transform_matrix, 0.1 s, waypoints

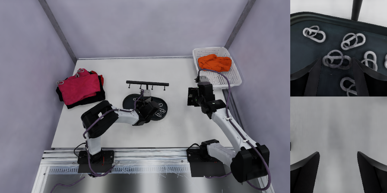R 286 -264 144, 73 -1 -69, 0 -100 1, 60. L 314 35 41, 88 5 -47, 3 -100 -6, 48. Camera -177 13 955, 52 1 -86, -1 -100 -2
right matrix: 0.688 0.000 0.726 0.286 0.009 -1.000 -0.008 -0.264 0.726 0.012 -0.688 0.144; gripper: 0.060
left matrix: 0.473 0.029 0.881 0.314 -0.036 -0.998 0.052 0.035 0.880 -0.056 -0.471 0.041; gripper: 0.048

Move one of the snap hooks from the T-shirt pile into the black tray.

right matrix: 0.687 0.009 0.726 0.285 0.013 -1.000 0.001 -0.264 0.726 0.009 -0.687 0.144
left matrix: 0.467 0.059 0.882 0.315 -0.041 -0.995 0.088 0.037 0.883 -0.077 -0.463 0.035; gripper: 0.006
